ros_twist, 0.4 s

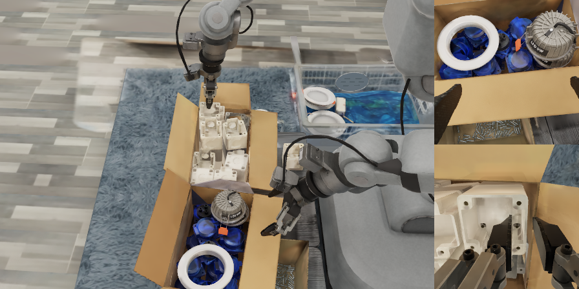R 460 -222 178, 6 -6 -100, 6 -100 6, 23. L 296 217 245, 55 -8 -83, -15 -99 -1, 100. Camera 352 844 1160, 5 -68 -74, -100 -7 -1

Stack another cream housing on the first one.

right_twist: {linear: {x: 0.001, y: -0.001, z: -0.009}, angular: {x: 0.01, y: 0.00, z: -0.02}}
right_gripper: {position: 0.000}
left_twist: {linear: {x: 0.000, y: 0.000, z: 0.000}, angular: {x: 0.00, y: 0.00, z: 0.00}}
left_gripper: {position: 0.100}
